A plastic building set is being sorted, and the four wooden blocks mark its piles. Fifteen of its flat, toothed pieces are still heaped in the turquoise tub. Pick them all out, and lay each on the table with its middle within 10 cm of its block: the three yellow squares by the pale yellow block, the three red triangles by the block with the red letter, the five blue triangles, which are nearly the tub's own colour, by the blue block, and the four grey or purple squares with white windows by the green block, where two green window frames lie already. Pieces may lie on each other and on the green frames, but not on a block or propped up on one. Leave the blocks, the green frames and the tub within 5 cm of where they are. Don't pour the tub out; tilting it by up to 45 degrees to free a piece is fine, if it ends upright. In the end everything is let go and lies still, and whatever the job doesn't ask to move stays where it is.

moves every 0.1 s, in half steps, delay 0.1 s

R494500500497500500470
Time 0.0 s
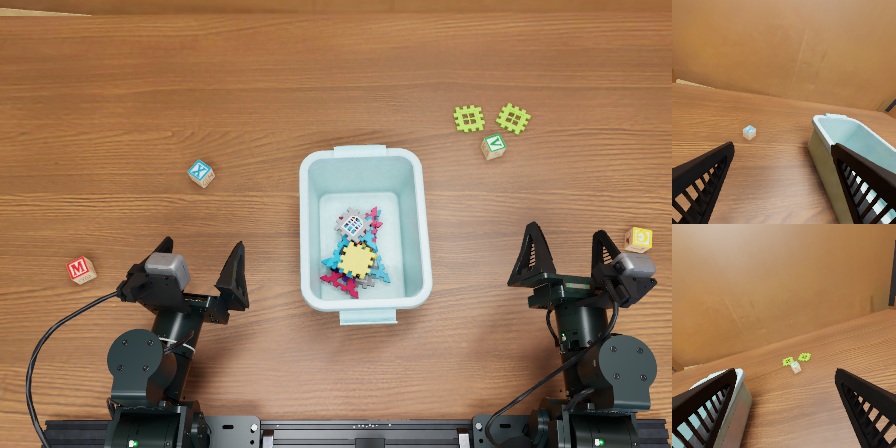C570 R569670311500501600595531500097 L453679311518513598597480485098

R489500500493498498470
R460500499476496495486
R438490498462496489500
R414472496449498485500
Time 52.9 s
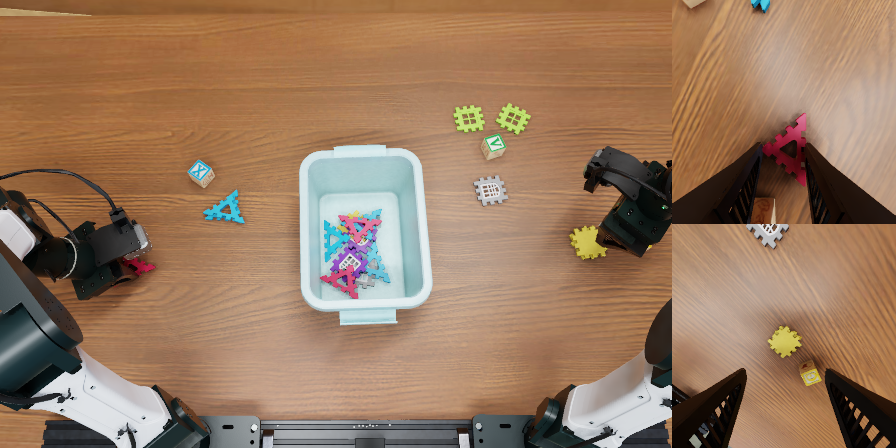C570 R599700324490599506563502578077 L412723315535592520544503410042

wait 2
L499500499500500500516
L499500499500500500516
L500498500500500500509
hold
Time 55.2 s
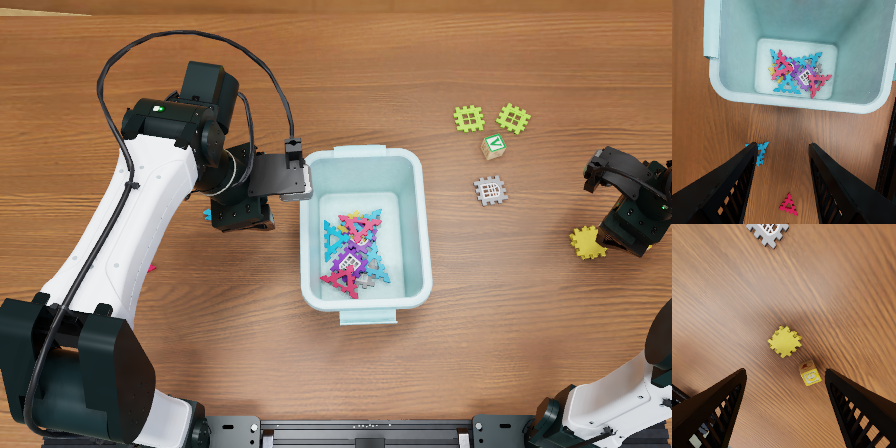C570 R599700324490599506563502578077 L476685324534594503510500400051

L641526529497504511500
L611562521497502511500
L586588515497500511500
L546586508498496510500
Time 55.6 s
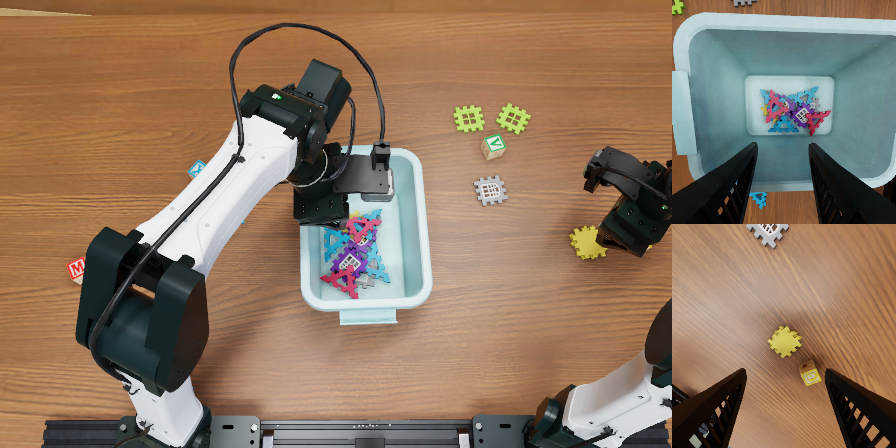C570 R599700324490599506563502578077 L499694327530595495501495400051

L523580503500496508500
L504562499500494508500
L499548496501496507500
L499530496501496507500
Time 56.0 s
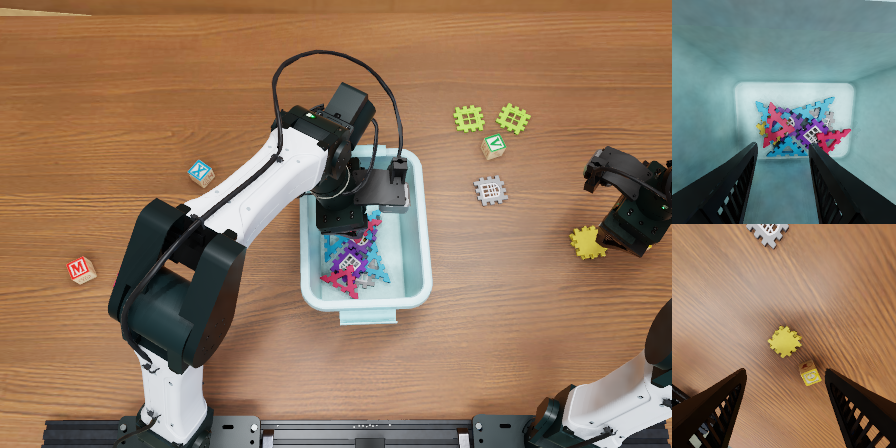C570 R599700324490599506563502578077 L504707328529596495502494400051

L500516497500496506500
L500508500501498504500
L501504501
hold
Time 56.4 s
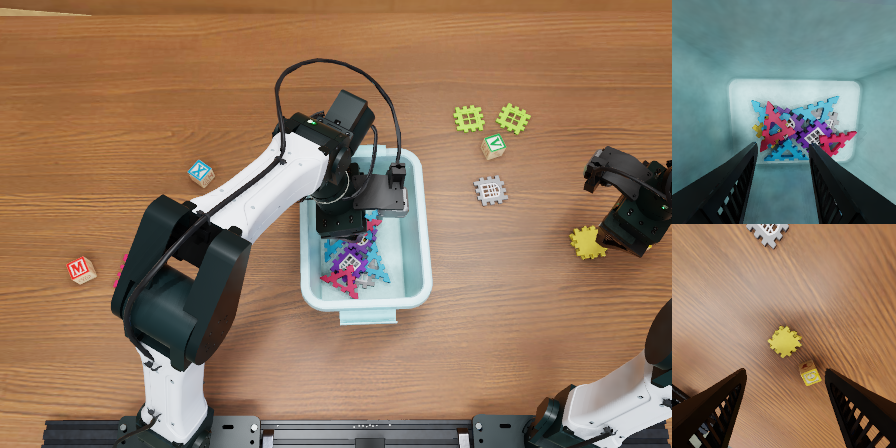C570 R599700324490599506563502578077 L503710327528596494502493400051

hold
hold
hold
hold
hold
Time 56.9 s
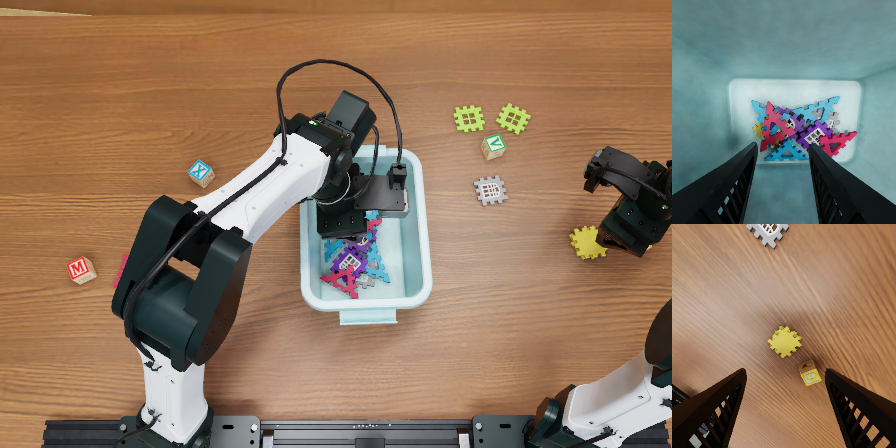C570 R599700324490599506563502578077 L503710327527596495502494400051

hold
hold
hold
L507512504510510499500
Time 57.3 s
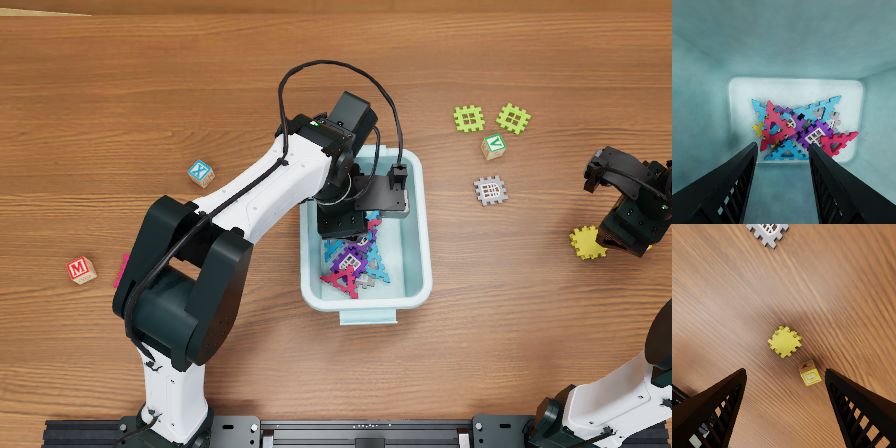C570 R599700324490599506563502578077 L503710327526596495503494400051

L514524509517520498500
L506538500513520499500
L499544496504514502500
L493540493500510503500
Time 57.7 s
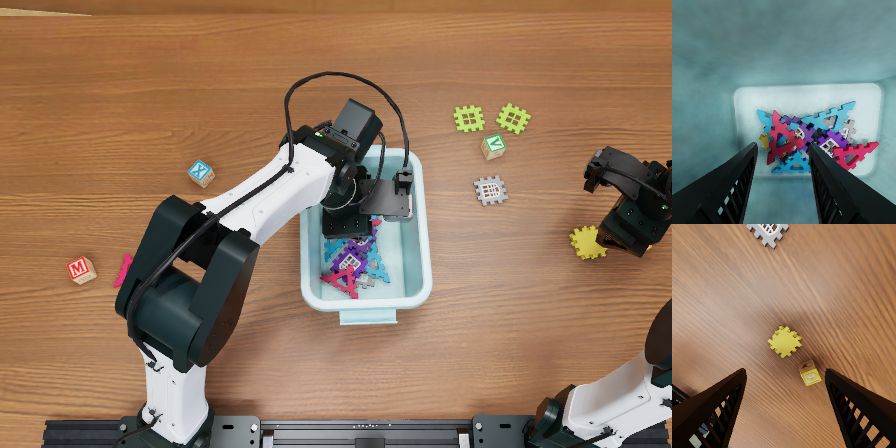C570 R599700324490599506563502578077 L506715329528596501497502400051

L494532494500506503500
L496516496501506501500
L497506497
hold
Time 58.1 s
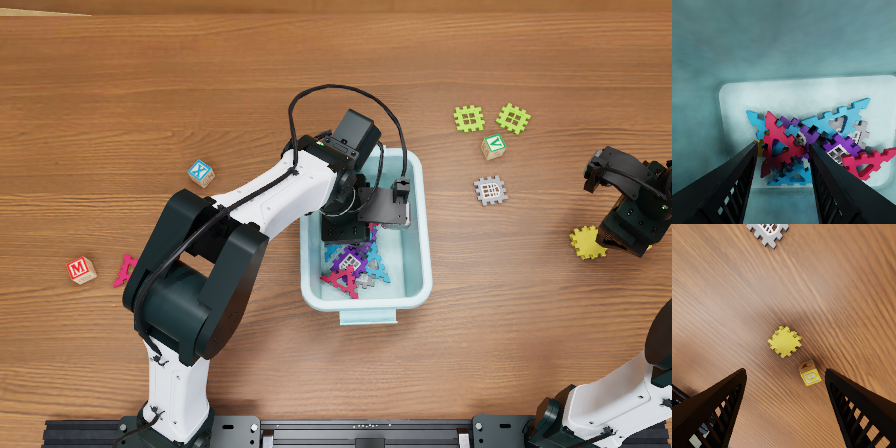C570 R599700324490599506563502578077 L505719328528596501497502400051

hold
hold
L499500499500504500485
L500500500500504500485
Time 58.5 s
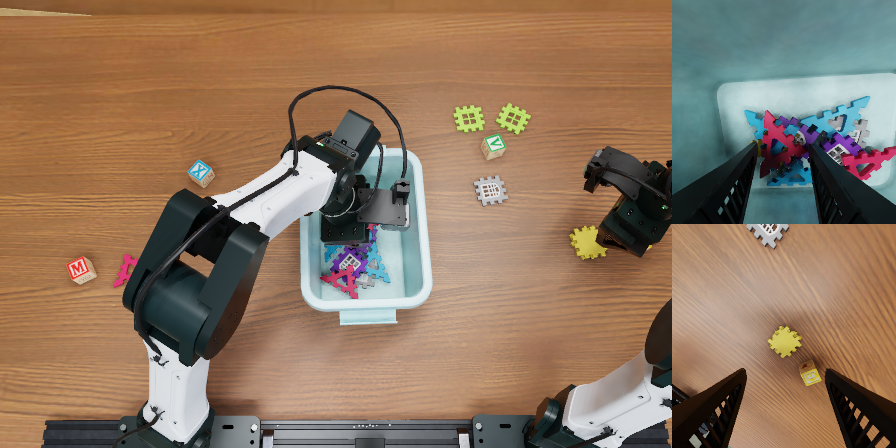C570 R599700324490599506563502578077 L505719328527596500495502400043

L500500500500502500494
L500500500500500500495
L500498500499500499495
L500498500499500499495
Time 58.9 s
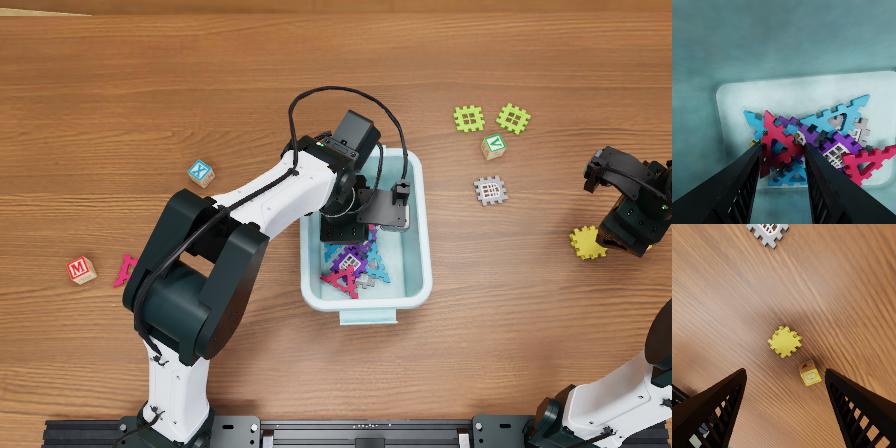C570 R599700324490599506563502578077 L505719328527596500494502400042

L504486507503500497505
L510472516504500496500
L508466514504500496500
L510460516506500494500
L508432512506498494500
L505402509506498494500
L507362513509498495500
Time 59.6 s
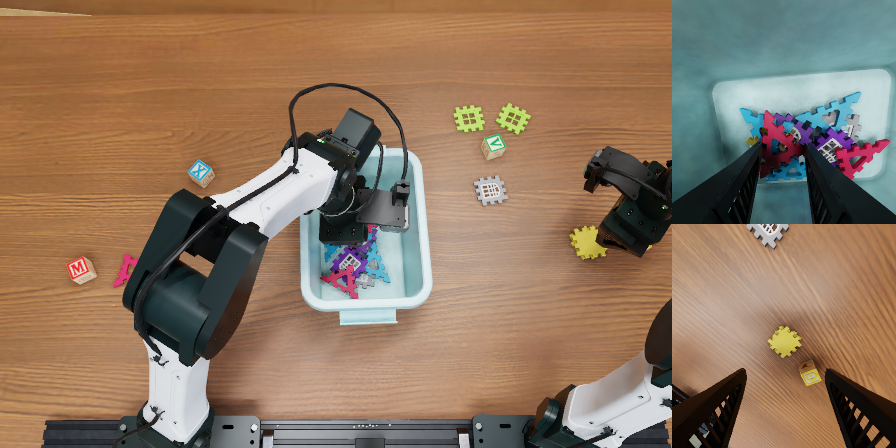C570 R599700324490599506563502578077 L504718327525597497494498400042

L509334519513498490500
L490336515514498495500
L465354503513498502500
L438390496511500512500
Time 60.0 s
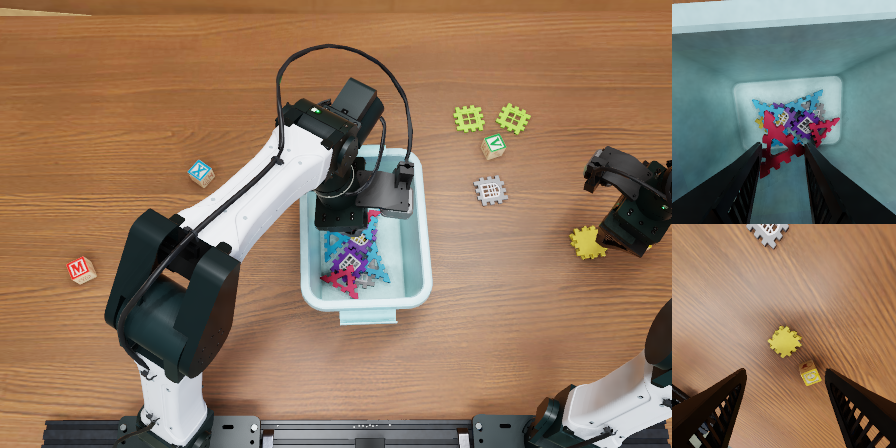C570 R599700324490599506563502578077 L502699325523597494493495400042

L421418498512500516500
L432448507514498512500
L452466510515500507500
L472476505511500503500
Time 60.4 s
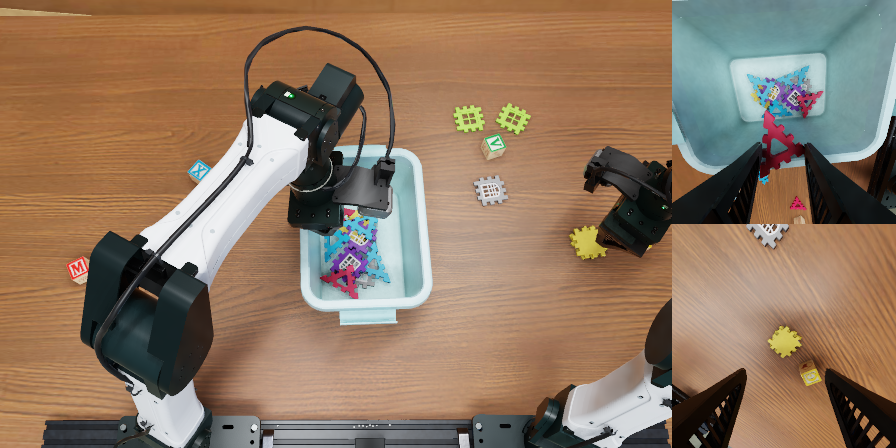C570 R599700324490599506563502578077 L492690323515599495493496400042

L480480500507500502500
L484478501506498500500
L487478504507498499500
L487478504507496499500
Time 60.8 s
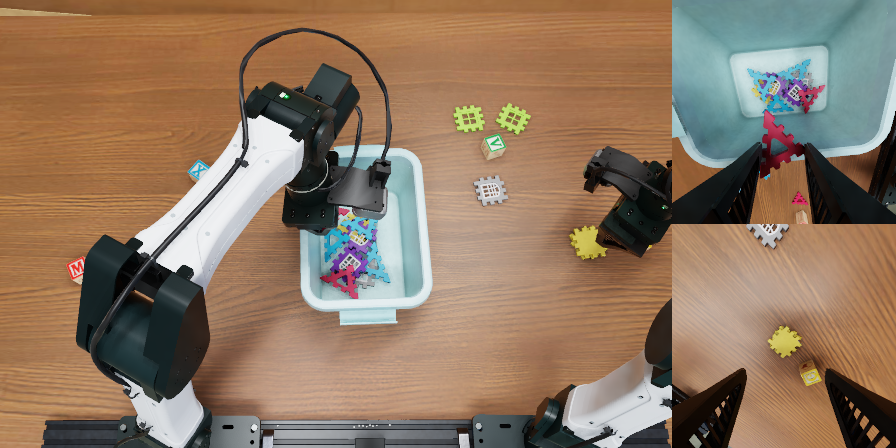C570 R599700324490599506563502578077 L491690323513599495492496400042

L489478503507496499500
L490480501507498499500
L494486500
L497496500
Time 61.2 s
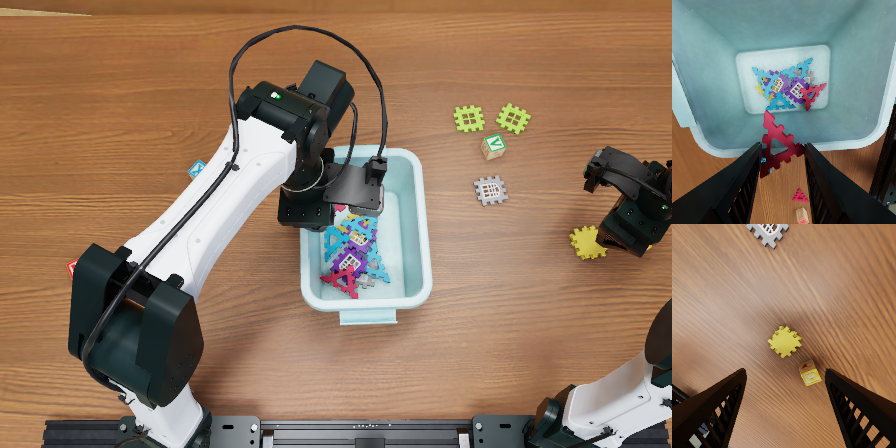C570 R599700324490599506563502578077 L490688323514599498493499400042

hold
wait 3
L493500498500498500500
L486500497499496499500
L451498495500490497500
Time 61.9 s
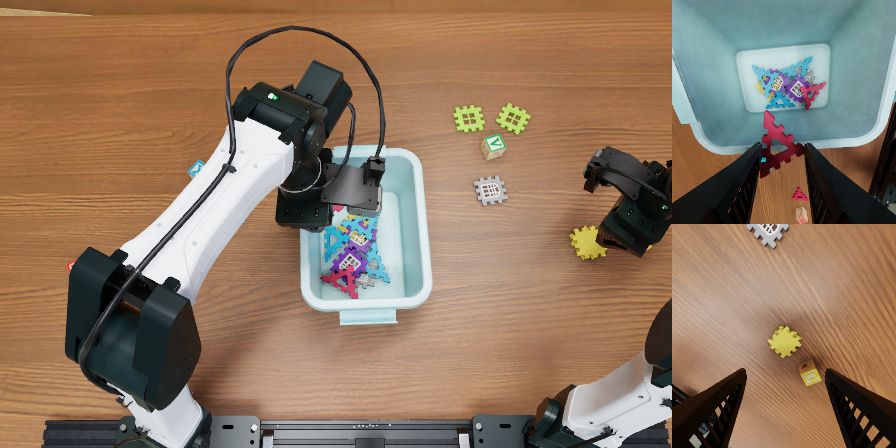C570 R599700324490599506563502578077 L489688323513599498494499400042

L422494491502484496500
L387492489504478493500
L373492488506476489500
L365496485505476487500
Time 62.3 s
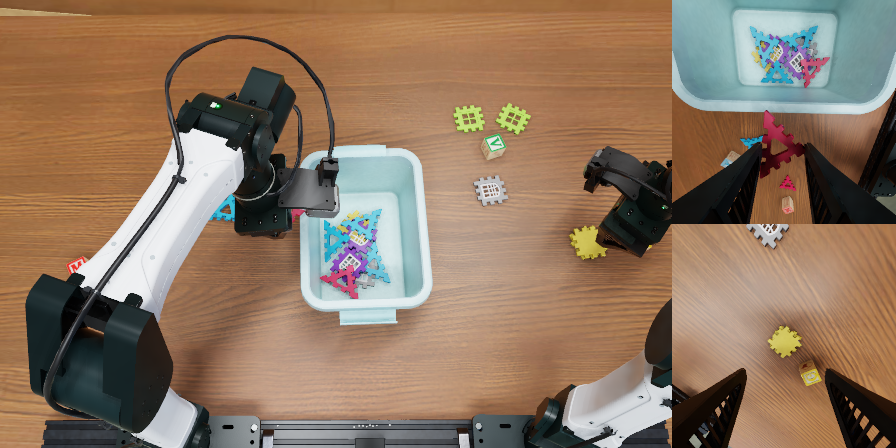C570 R599700324490599506563502578077 L472688320513599499507498400042

L365498485506480486500
L367518485506482486500
L366536487506482486500
L367568485506484486500
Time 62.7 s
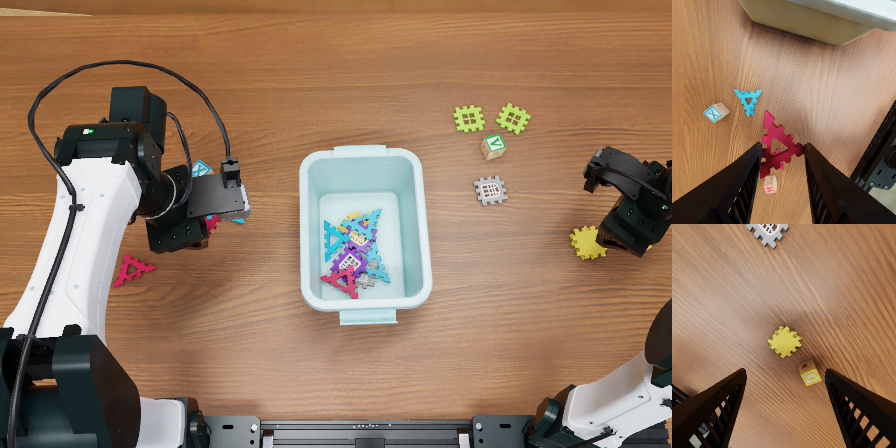C570 R599700324490599506563502578077 L445689317517599504527499404042

L367592485506484486500
L384608483503488486500
L400618485499490484500
L437606489500498486500
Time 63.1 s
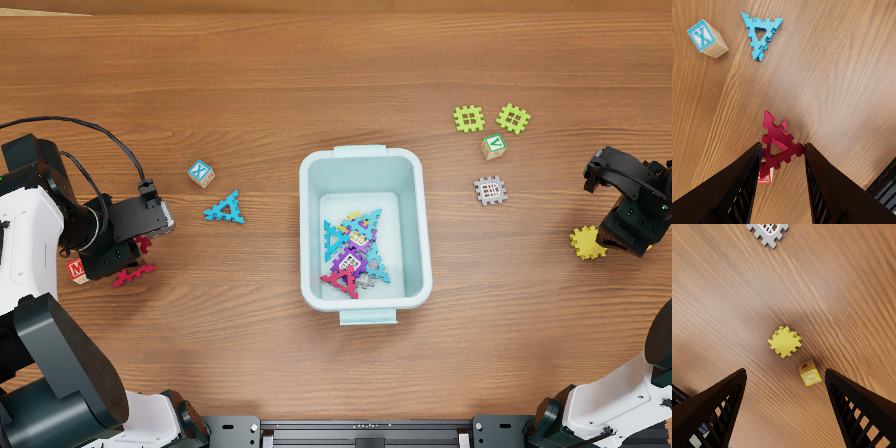C570 R599700324490599506563502578077 L419704314518598511543502410042

L463594493502500487500
L493572498500504489500
L507558502500504489500
L513538505500504492500
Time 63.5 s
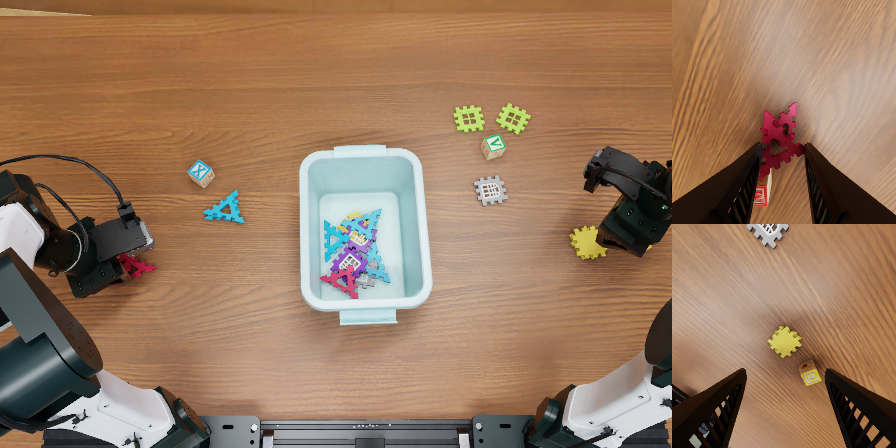C570 R599700324490599506563502578077 L411718313520597512546501411042

L513526505500504492500
L511516503500502492500
L511514503500502492500
L511514503500502492500
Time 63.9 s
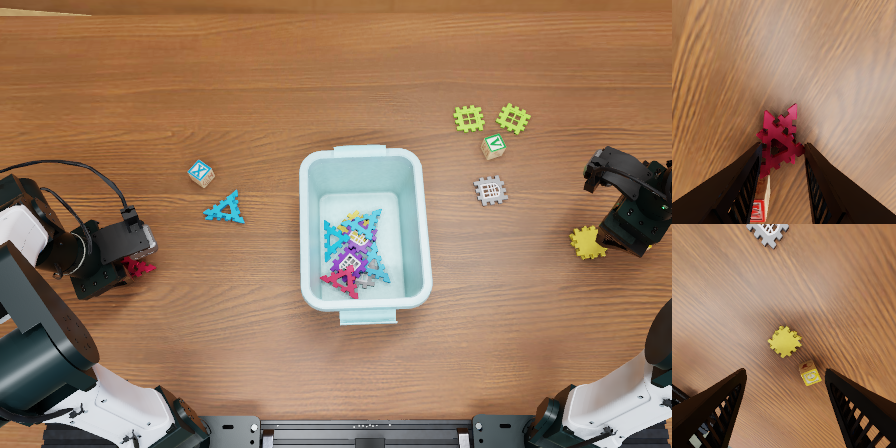C570 R599700324490599506563502578077 L411720312520597511545501411042

L510514504500502492500
L508512503500500494500
L506506503
L503502503
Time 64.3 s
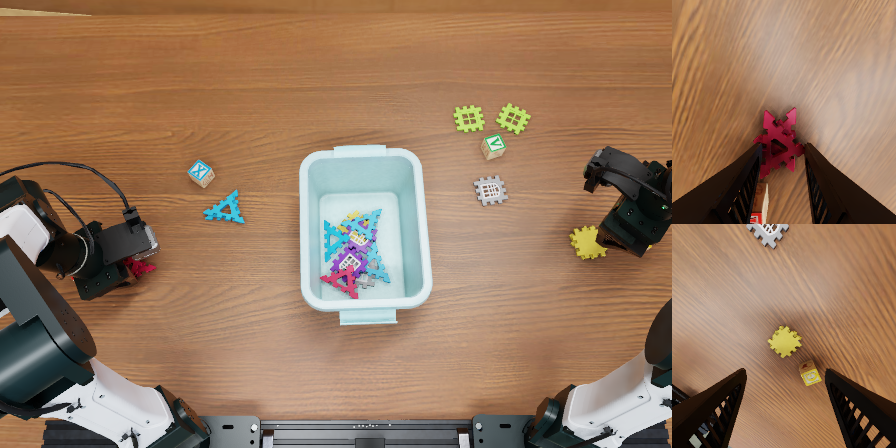C570 R599700324490599506563502578077 L412722313523597511544500410042

hold
hold
hold
hold
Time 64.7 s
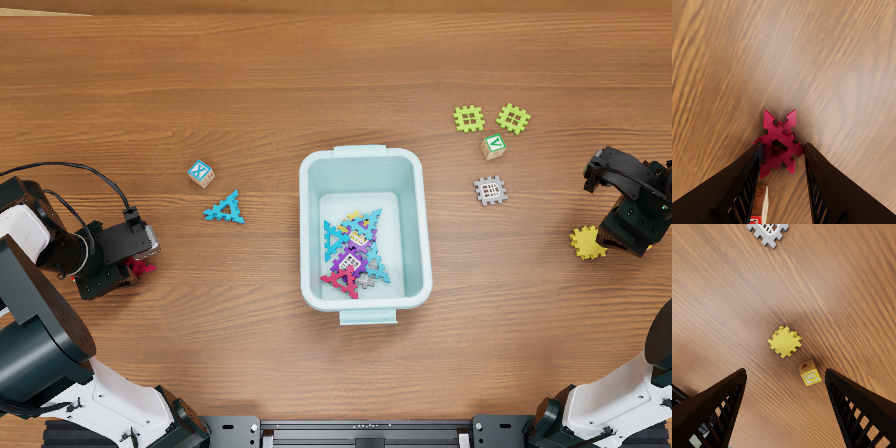C570 R599700324490599506563502578077 L412722313524596512544500410042

hold
L500498500500500500516
L500498500500500500516
L500498500500500500509
hold
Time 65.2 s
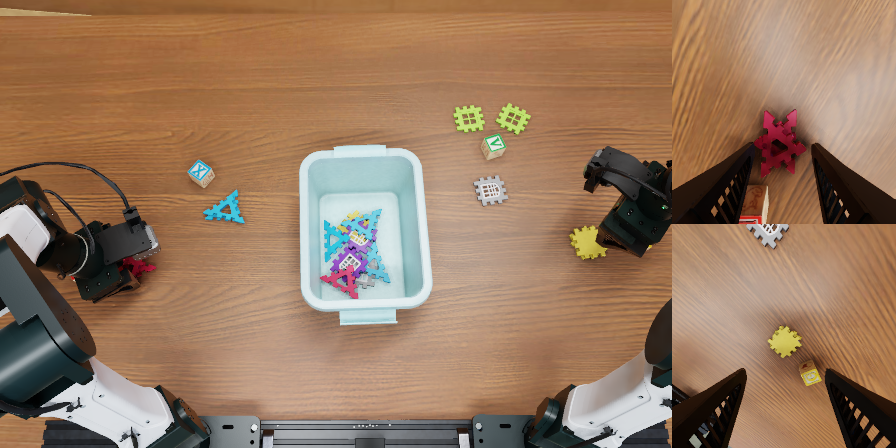C570 R599700324490599506563502578077 L412722313524596512544500410057

L494484508501500501500
L488472517506500503500
L488466520507500504500
L490460521507500504500
L516430520503494509500
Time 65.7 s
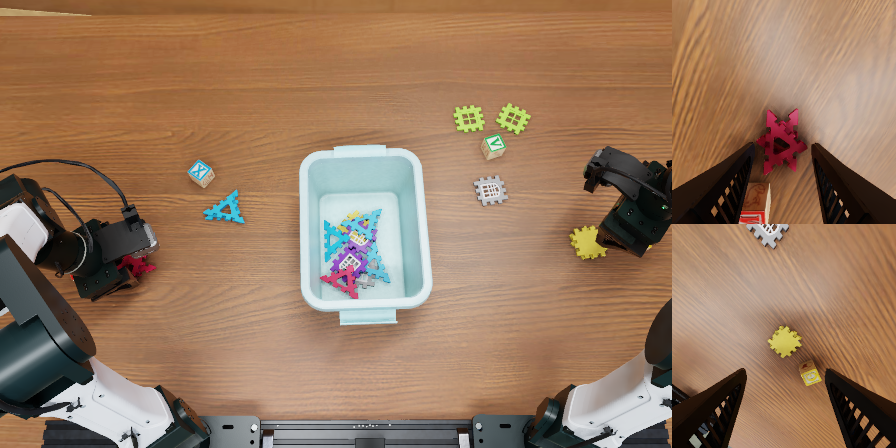C570 R599700324490599506563502578077 L412721313524596511544499410057

L539396526501486513500
L584358539499474523500
L613342547498458530500
L636344544502444531510
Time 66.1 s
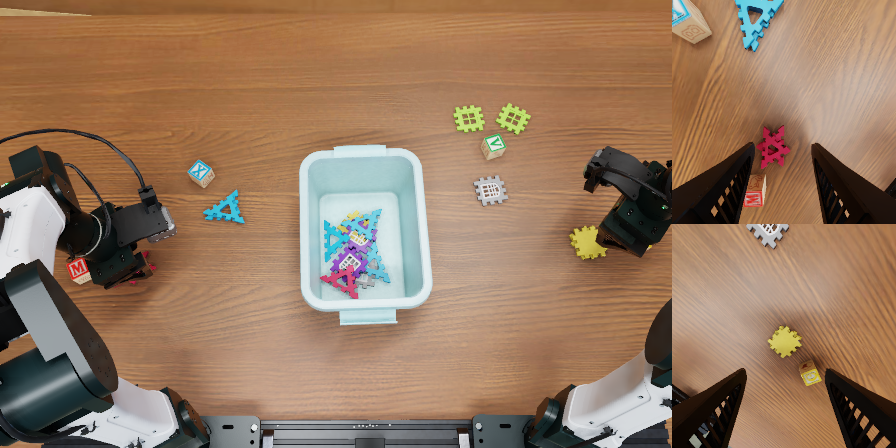C570 R599700324490599506563502578077 L428703316519598506546496411057

L638352543508430534510
L638382540516422529500
L638406543525416526500
L636438539531414518500
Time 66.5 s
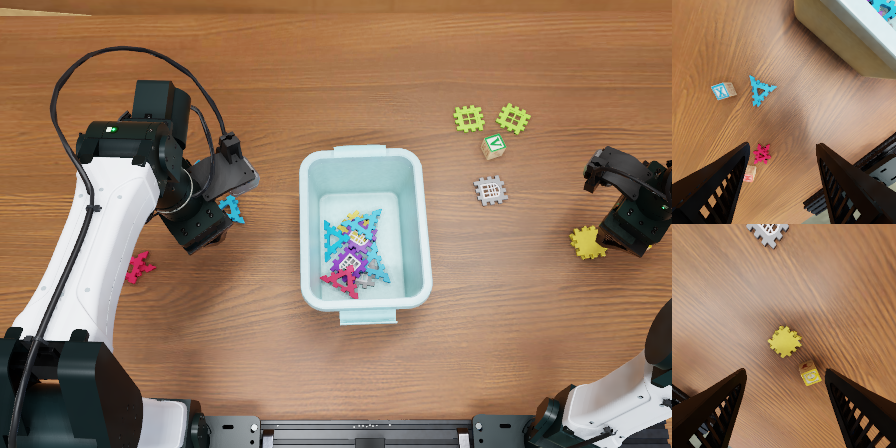C570 R599700324490599506563502578077 L457685322504599512564506423067

L638458540537414509500
L636482542540414501500
L640486549545414493500
L626514546547420486500
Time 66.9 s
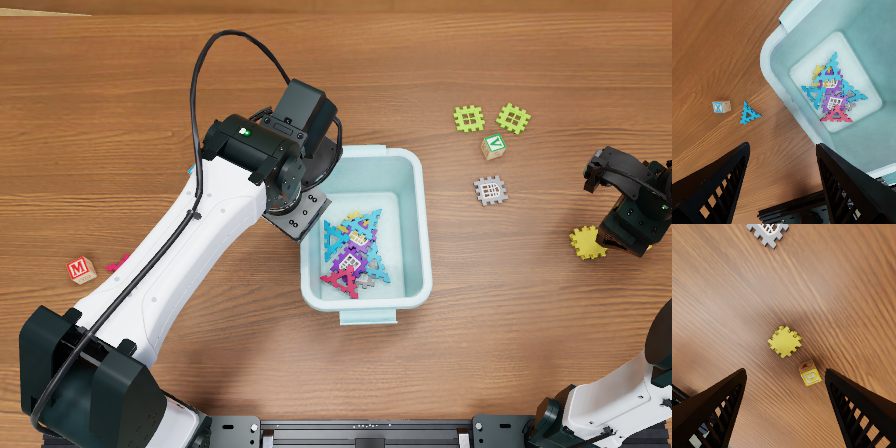C570 R599700324490599506563502578077 L482683324498597524582516445067

L615544542544426480500
L576576530534440484500
L541604517521452491500
L505604509513466499500
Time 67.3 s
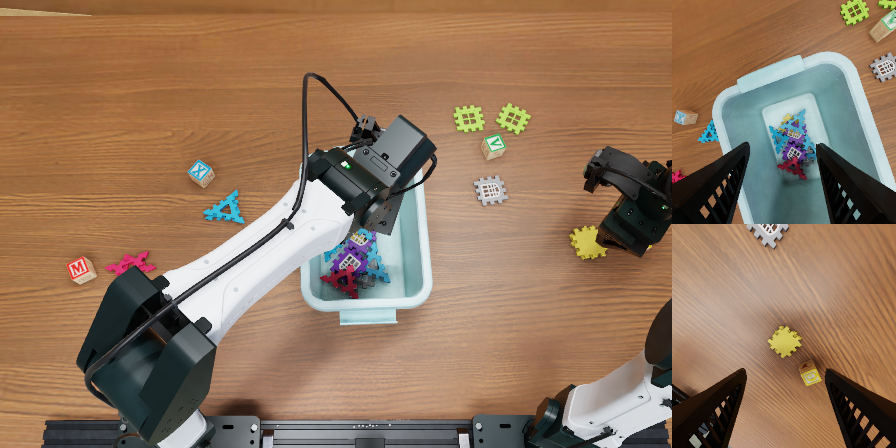C570 R599700324490599506563502578077 L505692330501591542596512473067

L490594507508476503500
L483568505508484506500
L484550504507490507500
L486526505507494507500
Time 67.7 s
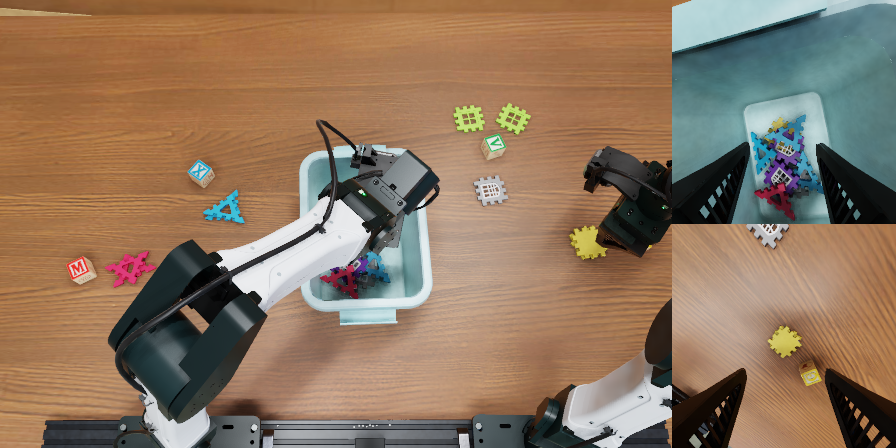C570 R599700324490599506563502578077 L506710330498590544598510484067

L489512505507496507500
L490502507507496507500
L490500507507496507500
L490500507507496507500
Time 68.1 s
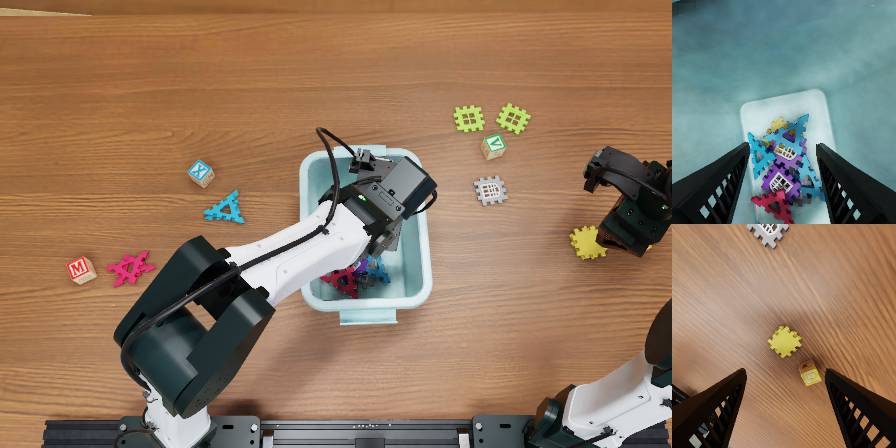C570 R599700324490599506563502578077 L506711330498590544598510484067

L490498507508496506500
L490498507508496506500
L490498504506496506500
L494498503504496504500
L497498503
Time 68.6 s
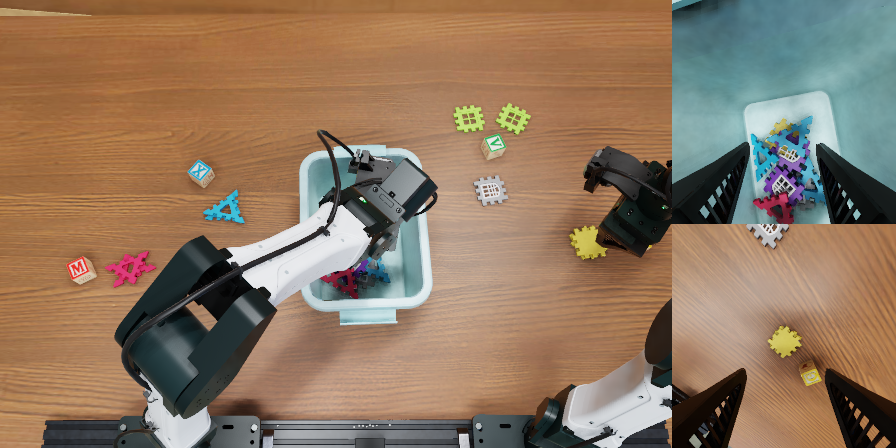C570 R599700324490599506563502578077 L505711331496589546598513485067

hold
hold
hold
hold
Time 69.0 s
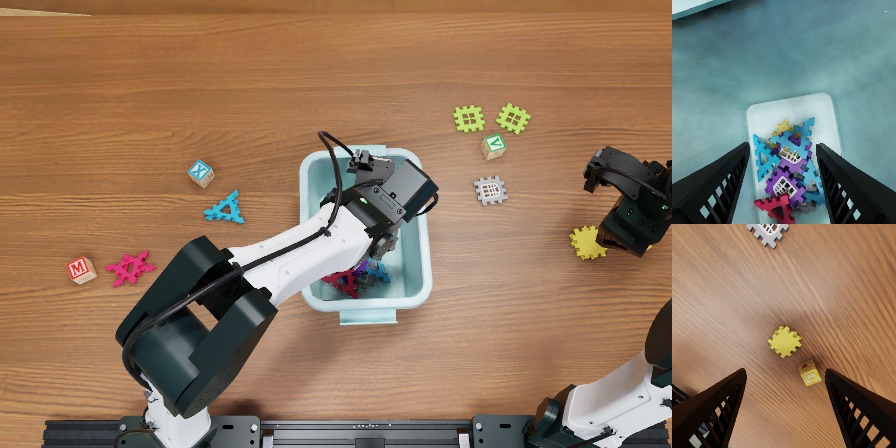C570 R599700324490599506563502578077 L504711331494588547598514487067

L496512507492500486500
L490524512485500470500
L491540505485502473500
L492546497488504484500
L513536485492510491500
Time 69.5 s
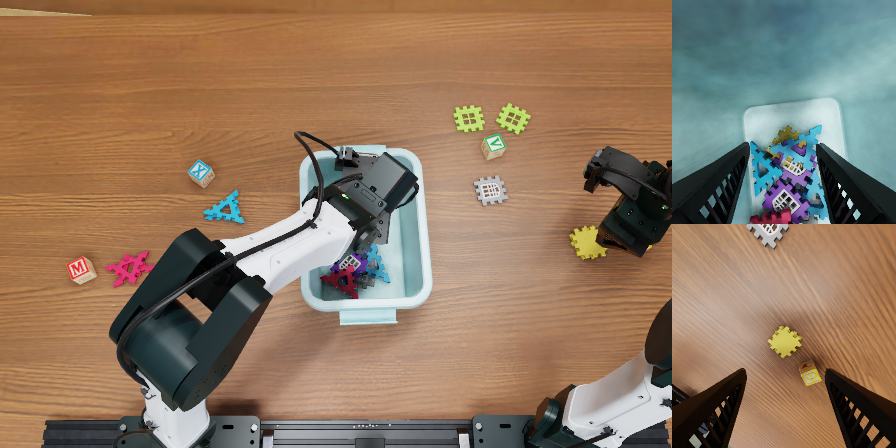C570 R599700324490599506563502578077 L503716334502590544599502490067

L520534478492514497500
L516522482494512497500
L514512489494510497500
L509504492497508497500
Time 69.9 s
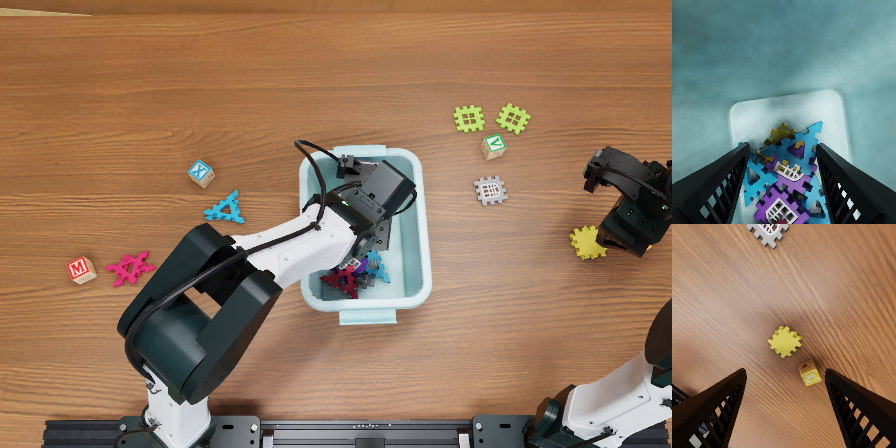C570 R599700324490599506563502578077 L504719332504590543599501488067

L509504495497508497500
L507502496497508497500
L507502493497508497500
L506502494497506497500
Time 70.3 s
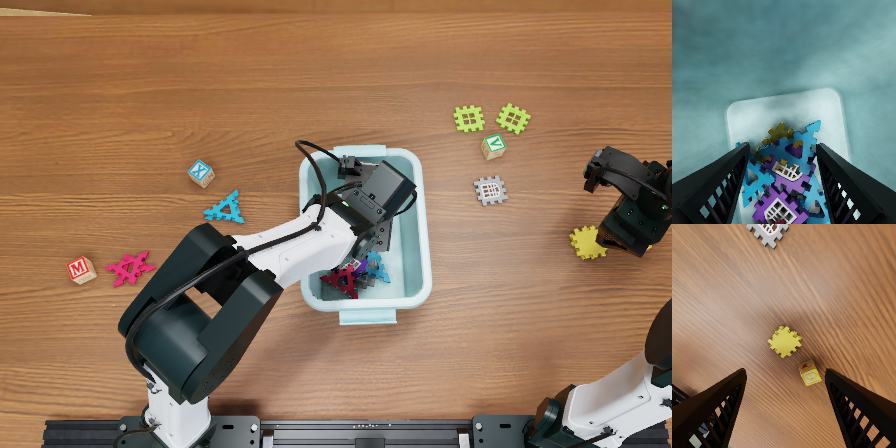C570 R599700324490599506563502578077 L505720332505591542599501486067

L503502497
hold
hold
hold
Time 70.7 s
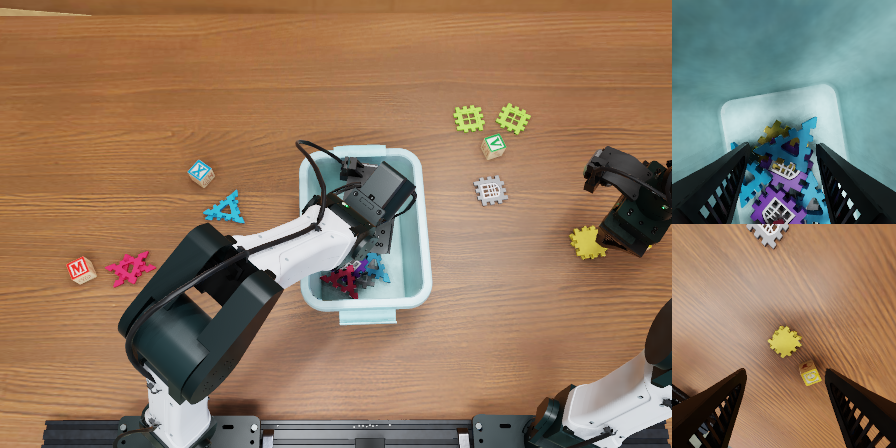C570 R599700324490599506563502578077 L505720331507591541599500484067

hold
hold
L499498501501498501482
L500498500500498500482
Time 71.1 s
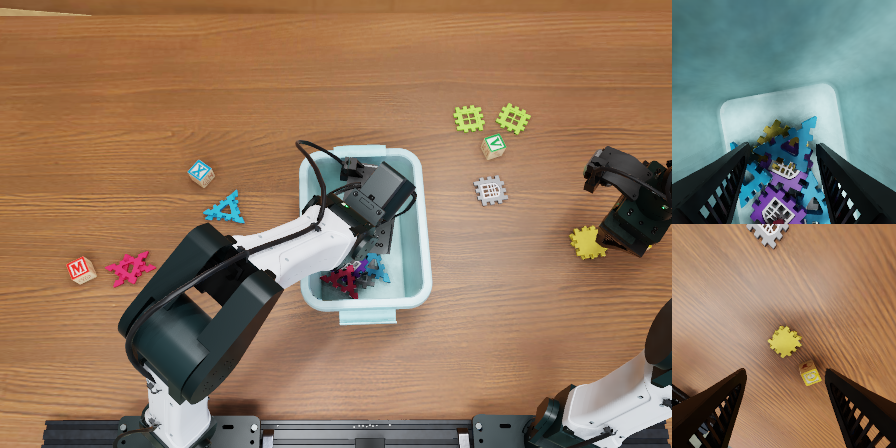C570 R599700324490599506563502578077 L505720331507591541599500484062

L499498501500498500491
L499498501501498501495
L499498501500498500495
L499498501500498500495
L507482507504500499505
L514468512506500497500
L514464512506498497500
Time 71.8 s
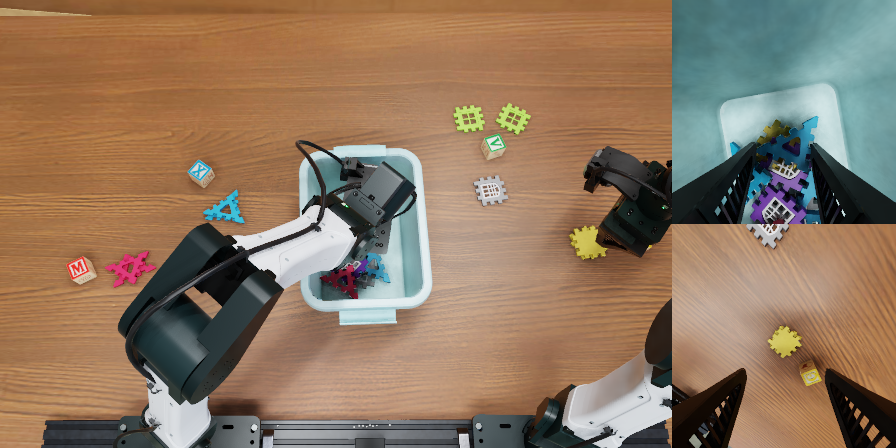C570 R599700324490599506563502578077 L505720331507591540599500484054

L517458512507498496500
L520432506507498496500
L520406500506498494500
L519370488504498493500
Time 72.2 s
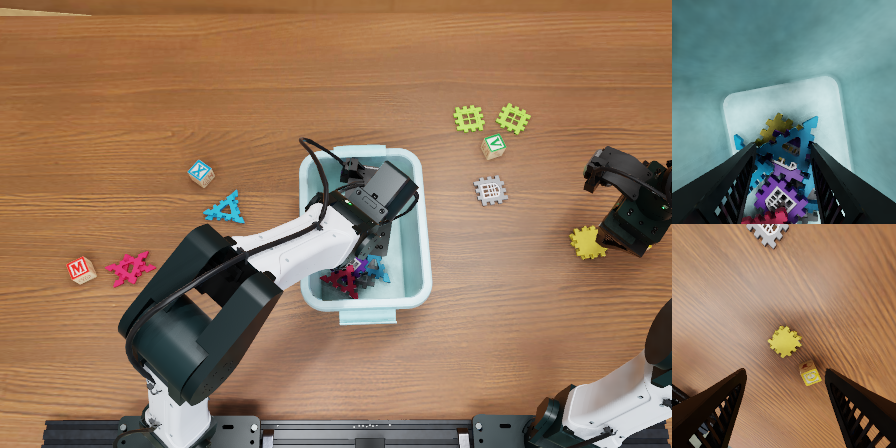C570 R599700324490599506563502578077 L504718328503593536599503483054

L515348478500498492500
L511352445487498493500
L509366420478496494500
L513398413473496492500
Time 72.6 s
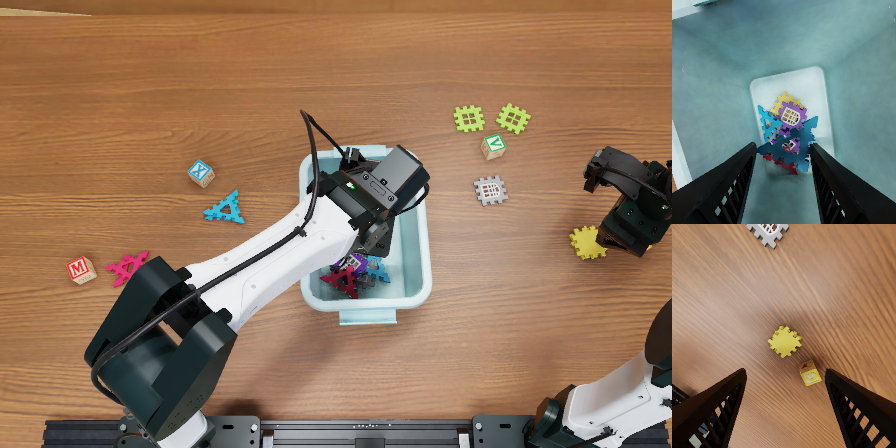C570 R599700324490599506563502578077 L502700320498596528598507483054

L518420420475496488500
L518446447483496485500
L519460468492496486500
L520468486499496487500
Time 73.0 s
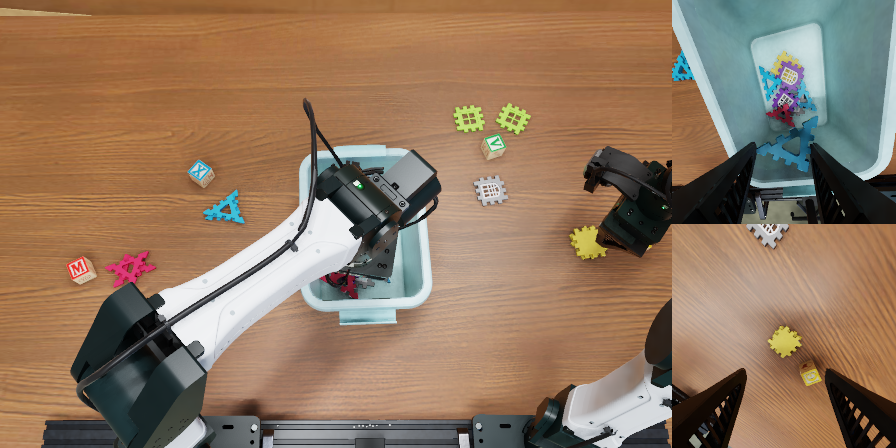C570 R599700324490599506563502578077 L502691307497599513598505483054

L517470492500496489500
L517470498502498490500
L514470500502498490500
L514472500504498490500
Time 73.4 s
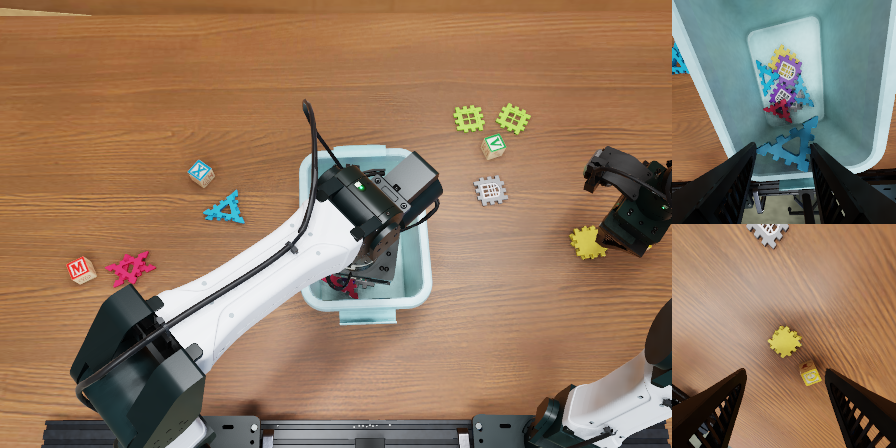C570 R599700324490599506563502578077 L502691306498599512599504484054

L513474499503498492500
L510476499503500492500
L507482502503500494500
L503492500
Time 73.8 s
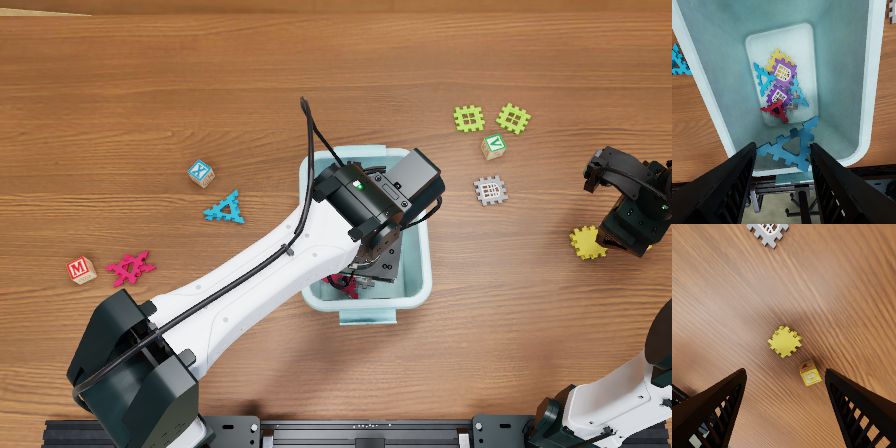C570 R599700324490599506563502578077 L504688306501599513599501484054

hold
hold
hold
L493494504
L486486508503498500500
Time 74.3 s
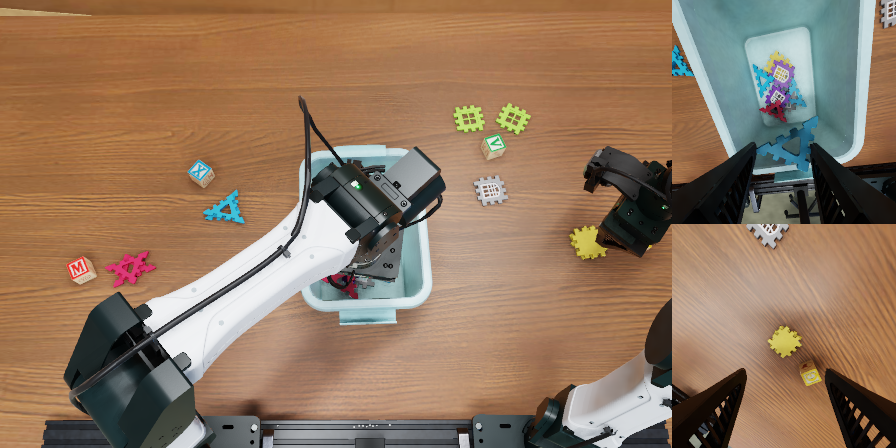C570 R599700324490599506563502578077 L504687306501599513599501484054

L450486531507496499500
L420488552513494499500
L374498573517492500500
L354512578518494505500
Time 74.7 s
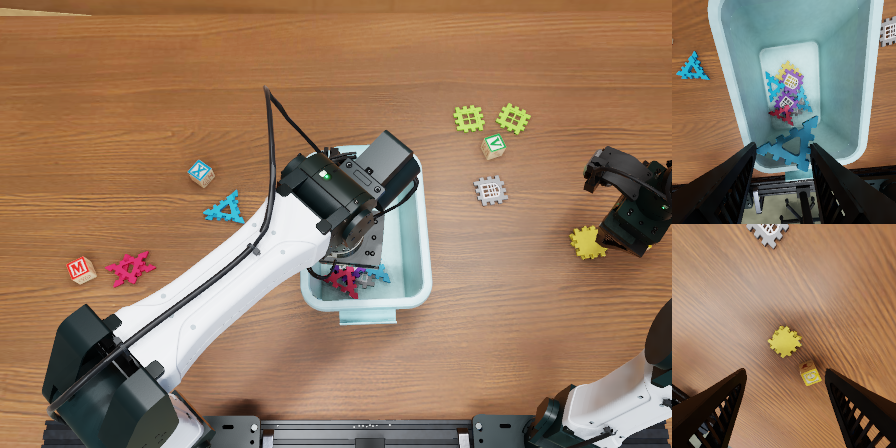C570 R599700324490599506563502578077 L496684311504598518599497490054

L342528581520496509500
L341540580518498510500
L343574575515500513500
L347604568514502512500
